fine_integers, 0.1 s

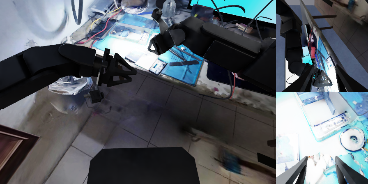R 653 -53 17, 49 46 -74, 69 -73 0, 50. L 454 44 73, -1 -92 -40, 5 40 -92, 40. Base. Camera 219 23 374, 51 -1 -86, -2 -100 0
65276,-5295,1739,-25116,-9927,-9716,5007,45399,4350,7302,762,26108,-17137,3967,0,0,0

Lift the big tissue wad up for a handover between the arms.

65289,-5351,1685,-25140,-9961,-9737,4514,45400,4349,7299,765,26117,-17148,3960,0,0,0
